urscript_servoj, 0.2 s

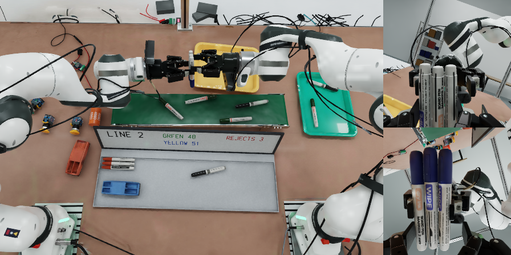R joints -13 36 44 -108 93 123 57, 552 -26 301, -1 100 1, -94 -1 35, 70. L joints -12 34 -21 -105 -109 121 126, 552 -27 270, 6 -100 -1, -94 -6 34, 52. Camera 7 3 1092, 34 -3 -94, -1 -100 3
servoj([-0.2303, 0.6283, 0.7627, -1.8811, 1.6287, 2.1490, 0.9997]) # right
rq_move(53) # right
servoj([-0.2161, 0.5861, -0.3658, -1.8266, -1.9017, 2.1080, 2.1909]) # left
rq_move(106) # left

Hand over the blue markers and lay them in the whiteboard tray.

servoj([-0.2318, 0.6284, 0.7583, -1.8819, 1.6391, 2.1621, 0.9908]) # right
rq_move(220) # left
